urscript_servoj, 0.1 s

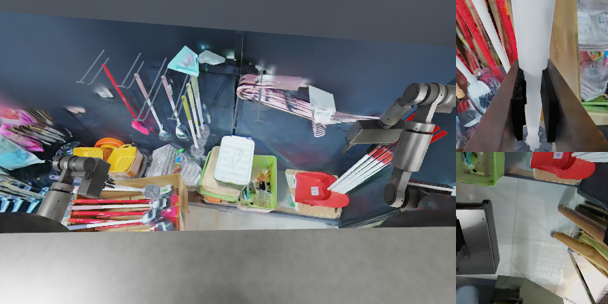R joints 119 -60 -70 -102 9 140 -8, 462 -536 1081, -4 -1 -100, 0 -100 1, 96. L joints 86 79 -101 -87 -7 89 -90, 418 571 834, 8 -8 -99, 99 -9 9, 9. Torso joints 289. Base. Camera 64 -2 1776, 50 -1 -87, -1 -100 0
servoj([2.0773, -1.0520, -1.2274, -1.7731, 0.1580, 2.4438, -0.1447]) # right
rq_move(0) # right
servoj([1.4971, 1.3765, -1.7633, -1.5237, -0.1200, 1.5584, -1.5696]) # left
rq_move(231) # left
set_torso([0.289])
set_base([0.000, 0.000, 0.0000])

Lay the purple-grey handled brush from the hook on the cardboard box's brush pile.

rq_move(2) # right
servoj([1.4315, 1.3235, -1.8333, -1.3146, -0.1871, 1.5237, -1.5623]) # left
rq_move(255) # left
set_base([0.000, 0.000, -0.0005])
